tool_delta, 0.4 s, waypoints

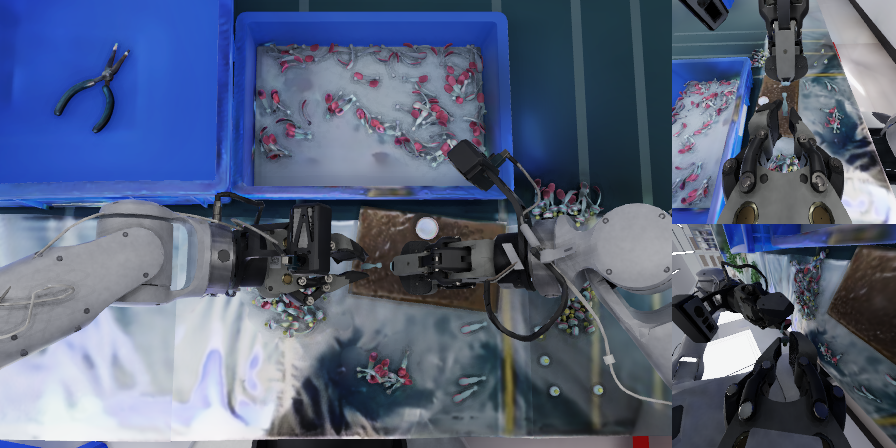R 72 753 72, -87 49 0, 49 87 0, 10. L 24 778 74, 93 36 -1, -1 0 -100, 8. Camera 898, 0 99 16, 100 0 0

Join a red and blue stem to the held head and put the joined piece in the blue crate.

R502495508500500500490 L500499499500499501492
